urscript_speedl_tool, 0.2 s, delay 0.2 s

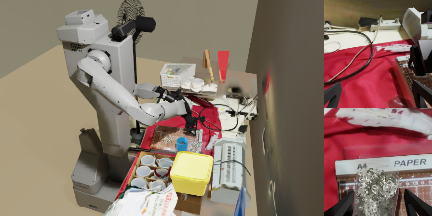R 229 1271 1566, 42 90 -9, -24 1 -97, 62. L 164 1173 1732, 87 36 -35, -36 -4 -93, 89. Camera 1336, 0 56 83, 100 0 0

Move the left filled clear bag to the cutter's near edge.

speedl(in_tool([-0.001, -0.001, 0.005, -0.02, 0.00, -0.01]), a=5) # right
rq_move(193) # right
speedl(in_tool([0.000, 0.000, 0.000, 0.00, 0.00, 0.00]), a=5) # left
rq_move(3) # left
